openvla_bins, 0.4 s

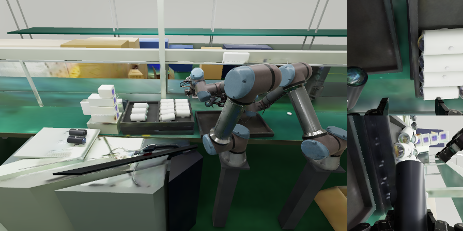R 308 -123 1469, -94 9 33, -23 -89 -39, 49. L 151 -140 1380, 5 34 94, -100 -4 6, 68. Camera 796, 0 -85 -53

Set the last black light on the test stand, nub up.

128 128 128 128 128 128 25 181 120 137 129 188 164 197
